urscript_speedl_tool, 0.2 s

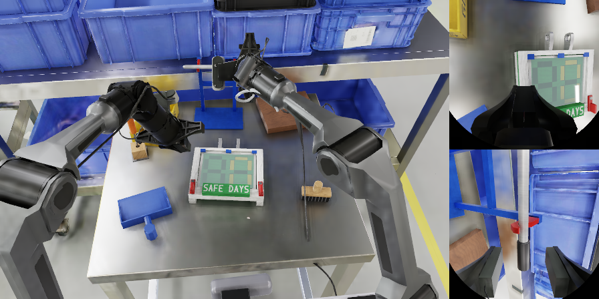R 51 552 777, 1 53 85, 1 -85 53, 49. L -106 640 579, 32 91 26, 95 -31 -10, 0. Camera 736, -1 75 67, 100 2 0

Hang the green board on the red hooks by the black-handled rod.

speedl(in_tool([0.000, 0.002, -0.001, 0.01, -0.02, -0.03]), a=5) # right
rq_move(230) # right
speedl(in_tool([0.000, 0.000, 0.000, 0.00, 0.00, 0.00]), a=5) # left
rq_move(255) # left
